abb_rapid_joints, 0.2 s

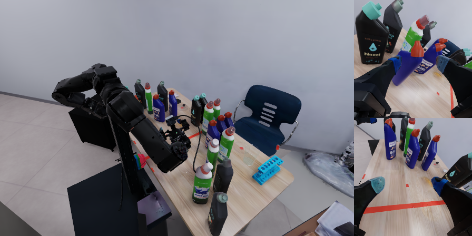R joints 29 47 -70 84 15 22 31, 255 -2 178, 24 95 -21, 95 -18 26, 90. L joints 66 -32 -4 113 -71 5 -49, 154 316 208, 90 41 -14, 43 -77 47, 66. Camera -120 -639 784, 44 66 -60, 83 -55 0
T_ROB_R: MoveAbsJ [29.0,46.8,-70.0,84.4,14.6,22.4,30.6], vmax, fine, tool0;
T_ROB_R: g_MoveTo 89.7;
T_ROB_L: MoveAbsJ [66.5,-31.5,-4.4,113.0,-70.5,5.2,-49.3], vmax, fine, tool0;
T_ROB_L: g_MoveTo 65.9;

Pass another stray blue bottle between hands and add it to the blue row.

T_ROB_R: MoveAbsJ [25.2,42.8,-70.8,81.5,16.1,20.7,33.2], vmax, fine, tool0;
T_ROB_R: g_MoveTo 93.4;
T_ROB_L: MoveAbsJ [66.4,-31.5,-4.4,112.9,-70.5,5.2,-49.3], vmax, fine, tool0;
T_ROB_L: g_MoveTo 65.4;
